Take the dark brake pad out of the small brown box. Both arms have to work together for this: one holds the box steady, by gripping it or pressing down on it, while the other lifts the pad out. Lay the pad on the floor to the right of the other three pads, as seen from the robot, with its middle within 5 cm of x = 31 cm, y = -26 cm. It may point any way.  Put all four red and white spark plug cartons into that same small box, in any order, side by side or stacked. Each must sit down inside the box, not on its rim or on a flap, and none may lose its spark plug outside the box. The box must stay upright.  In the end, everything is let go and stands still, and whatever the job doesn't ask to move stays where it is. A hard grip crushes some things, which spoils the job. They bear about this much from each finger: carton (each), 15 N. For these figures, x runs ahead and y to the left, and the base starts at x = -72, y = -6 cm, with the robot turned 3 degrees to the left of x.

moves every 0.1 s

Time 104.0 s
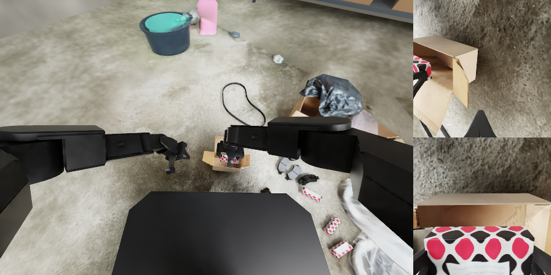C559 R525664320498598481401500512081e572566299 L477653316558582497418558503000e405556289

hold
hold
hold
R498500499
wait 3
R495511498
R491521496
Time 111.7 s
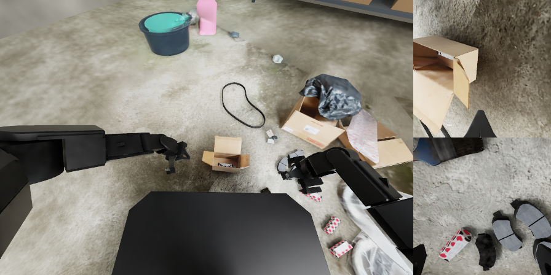C559 R595653291503600500486500599099e621580231 L477653316558582497418558503000e405556289

R526504482500514497500
R528503484500513498500
R523505482500513499500
R525503482501516498500e509491478
R519502485500512499500e511489485
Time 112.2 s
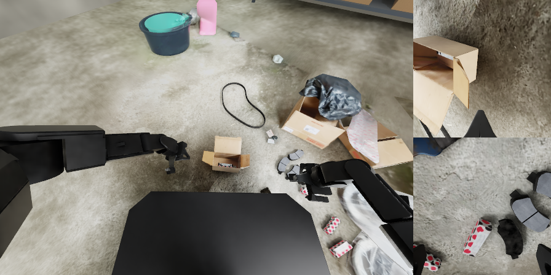C559 R605655283504600500511499599099e622579220 L477653316558582497418558503000e405556289

R526505477497510497500
R527505479500515497500
R519504481500512499500
R517506479499512499500
R520505481501516499500e502494480
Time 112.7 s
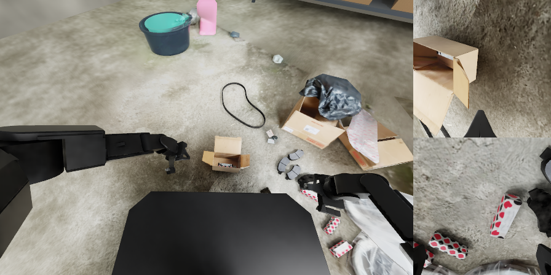C559 R615657273509600498531500595099e624576211 L477653316558582497418558503000e405556289

R516504484500513499500e502495484
R517507474497511498500
R521505478500515499500
R517504481500513499500
R515507476499513499500
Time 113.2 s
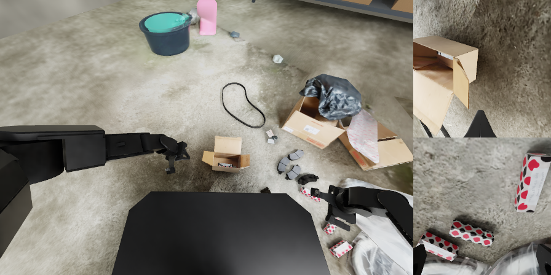C559 R624660262511599493550500586099e623574201 L477653316558582497418558503000e405556289

R513508477501516500500
R511508477499513500500
R511509474498513500500
R512508475500516500500
R511507475500513500500
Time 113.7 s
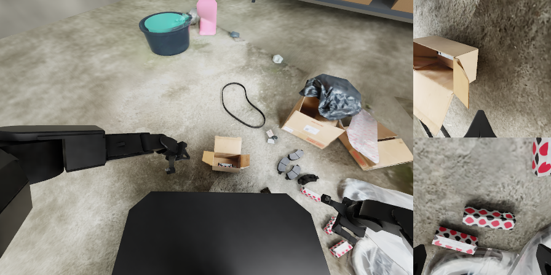C559 R631663250511599490569500573099e620573193 L477653316558582497418558503000e405556289

R509510472499513500500
R511511472500516500500
R509510475499514500500
R508513472498512500500
R507514478500512500500
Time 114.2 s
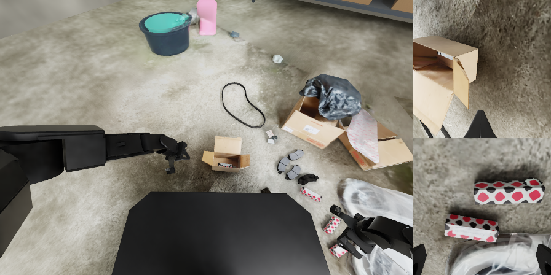C559 R636668238510599486582499557099e617573187 L477653316558582497418558503000e405556289

R507514476499512500500
R504512480499510501500
R503510485500508501500
R503509489500506500500
R502508489500505500500
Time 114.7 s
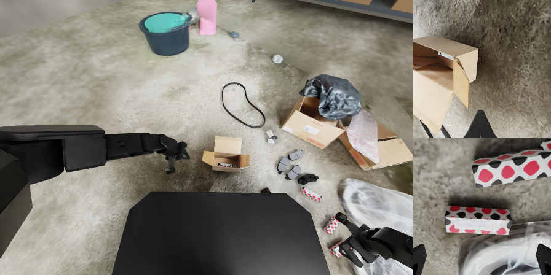C559 R639672230508598484589500546099e615574185 L477653316558582497418558503000e405556289

R500508491500505501500
R500507491500505500500
R501507493500505500500
R499506494500504500500
R501506494500504500500
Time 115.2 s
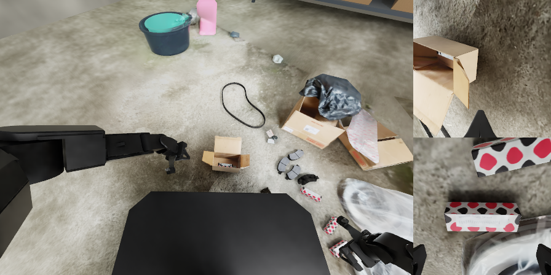C559 R640675226508598483591500541099e615574185 L477653316558582497418558503000e405556289

R500505497
R500503499
R499502502
R498502503
R498502502
R498502502
R499501502
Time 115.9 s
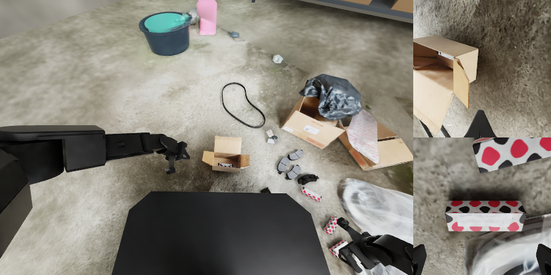C559 R639676225507598482592501540099e614575185 L477653316558582497418558503000e405556289

hold
hold
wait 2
R500506501
R501511501
R500513502
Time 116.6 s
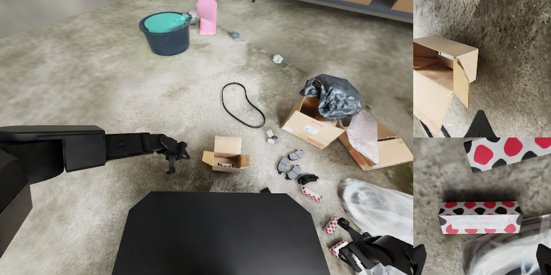C559 R641678225508598483592500539099e614575186 L477653316558582497418558503000e405556289

R498511502
R498510501
R498510500
R498510502
R498509502
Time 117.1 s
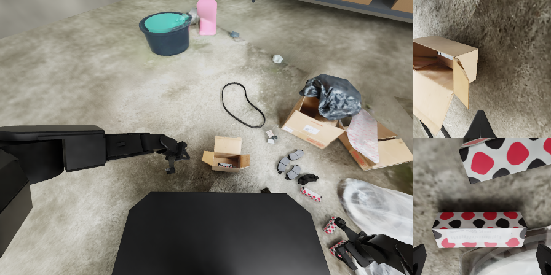C559 R641682225507598483592500539099e614577189 L477653316558582497418558503000e405556289

R498506502
R498504501
R498502501
R498502502
R498502502
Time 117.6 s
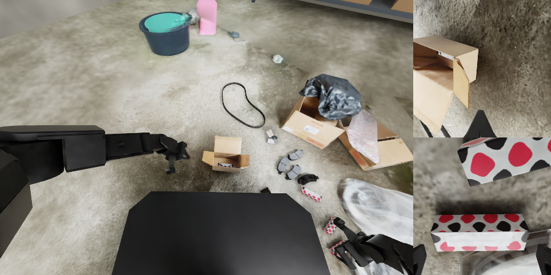C559 R641683225507598483592500538099e614577190 L477653316558582497418558503000e405556289

R498502502
R499501502
hold
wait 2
R501504501
R501507501
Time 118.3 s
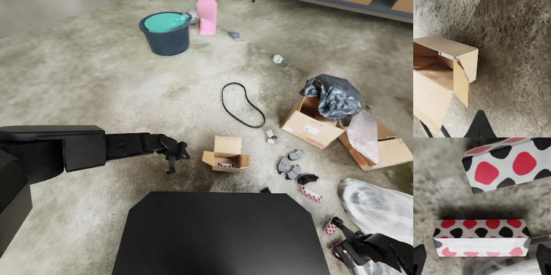C559 R640684226507598483592500539099e614578191 L477653316558582497418558503000e405556289

R501507499
R501506498
R501507497
R500508499
R500505499
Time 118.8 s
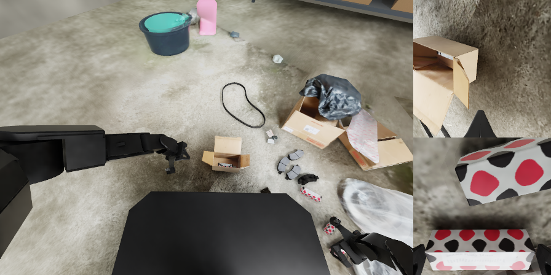C559 R640687226507598483592500539099e614579193 L477653316558582497418558503000e405556289

R500502499
hold
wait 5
R500501499500500500495
R500501499500500500495
R500501499500500500495
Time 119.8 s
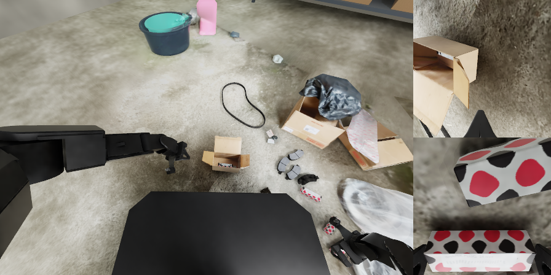C559 R640687226507598483592500539094e614579193 L477653316558582497418558503000e405556289

R500501499500500500495
R500501499500500500495
R500500499500500500495
R500500499500500500495
R500501500500500500495
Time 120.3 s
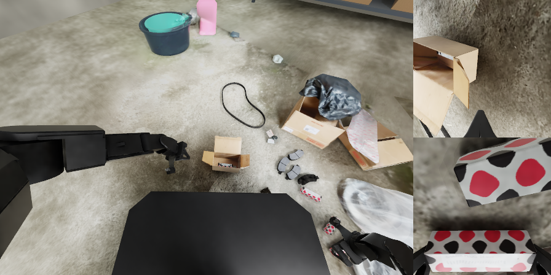C559 R640687226507598483592500539085e614579193 L477653316558582497418558503000e405556289

R500500501500500500495
R500500500500500500495
R500500500500500500495
hold
R500501502500500500509
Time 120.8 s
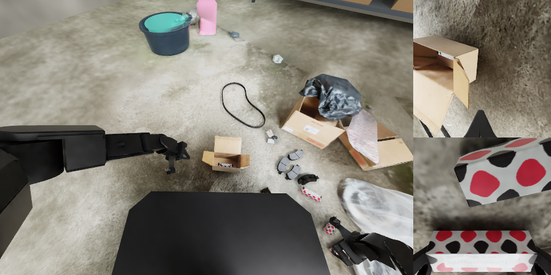C559 R640687226507598483592500539083e614579193 L477653316558582497418558503000e405556289

R500501501
hold
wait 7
R500495500
R500489500
R499477504
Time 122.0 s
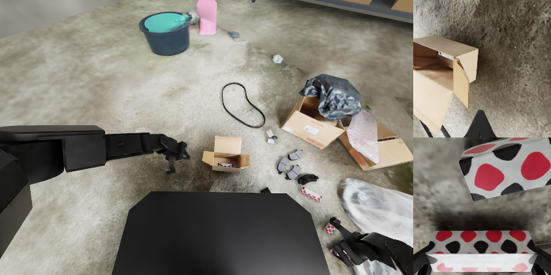C559 R640685225507598480592501539083e614579192 L477653316558582497418558503000e405556289

R501467506503499500500
R496459523504491499500
R491454540504484499500
R484456559506477500500
R484459563505474499500
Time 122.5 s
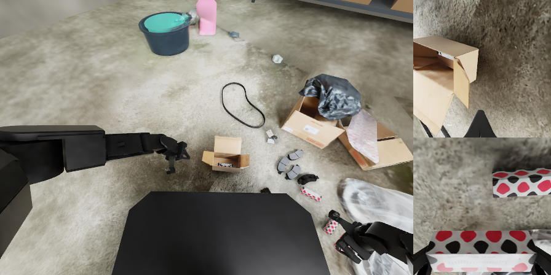C559 R633669234509598481582504557083e615575187 L477653316558582497418558503000e405556289

R481466566504471498500
R474473571506470500500
R470476567505469500500
R472476562503470498500
R468478560503469499500
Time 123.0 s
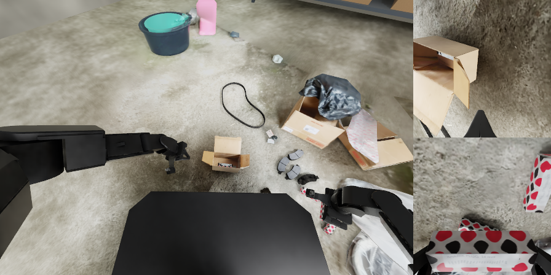C559 R618659263515598489544503590083e621577204 L477653316558582497418558503000e405556289

R464480559504469500500
R462481555503469499500
R460482552503469499500e508497555
R456483551503469500500e507493559
R458484545502467499500
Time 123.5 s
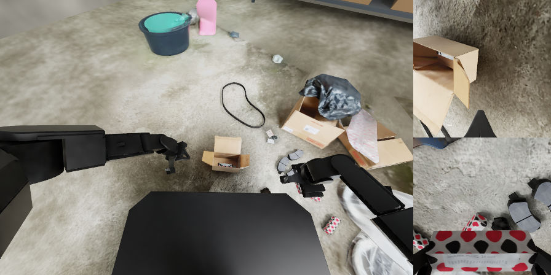C559 R598653288518598500490502600083e622578231 L477653316558582497418558503000e405556289

R455487543503468499500
R448489539502468500500
R440492536501468502500e488485568
R435494535502468502500e482481573
R441496531502468500500
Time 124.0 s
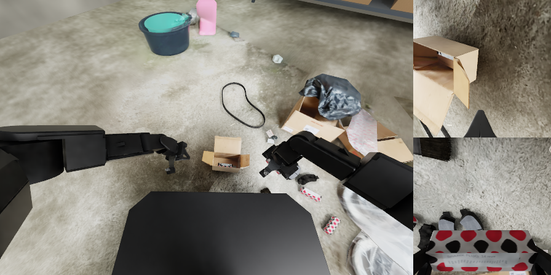C559 R573649308515598511439500579083e616572264 L477653316558582497418558503000e405556289

R441500526500469500500
R437504520499469500500
R439505520500470499500
R442508518501472499500
R444510517501473499500
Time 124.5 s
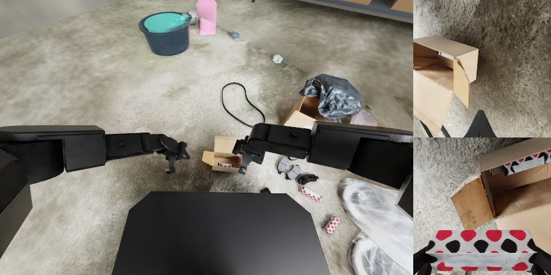C559 R542651319506598518407499537083e596563291 L477653316558582497418558503000e405556289

R455520511500478498500e445487534
R465527510500482498500e448495522
R479532506500488497500
R485533505500492497500
R493521502500496498500
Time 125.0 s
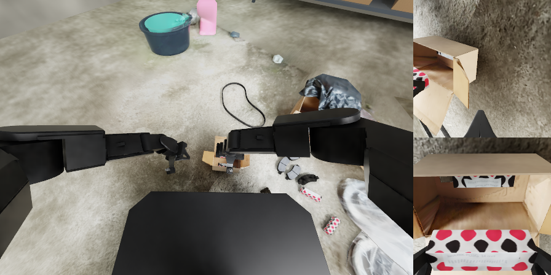C559 R525662325501598520401499512083e574561301 L477653316558582497418558502000e405556289

R500510498
R503505495
R503505495
R503505495
R502504495
R502502498
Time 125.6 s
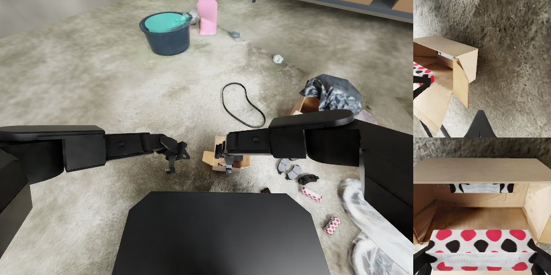C559 R524664324502598519401500511083e572563301 L477653316558582497418558503000e405556289

hold
hold
R499513500
R499525501500502500500
R504531501
R499529501
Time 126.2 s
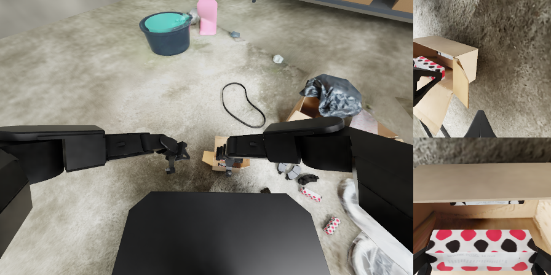C559 R526673324502598519401500513083e569567299 L477653316558582497418558503000e405556289

R498522506
R501519509
R501512506
R501511502
R498510500
